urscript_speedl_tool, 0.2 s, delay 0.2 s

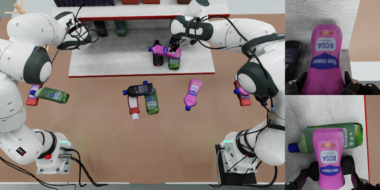R 177 893 682, -26 97 3, -16 -1 -99, 88. L -436 873 798, -2 69 72, -100 0 -2, 75. Camera 1044, 0 93 36, 100 0 0

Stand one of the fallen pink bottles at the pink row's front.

speedl(in_tool([-0.003, -0.016, 0.083, 0.01, -0.01, -0.04]), a=5) # right
rq_move(1) # right
speedl(in_tool([-0.011, 0.003, 0.039, 0.00, 0.00, 0.00]), a=5) # left
rq_move(150) # left
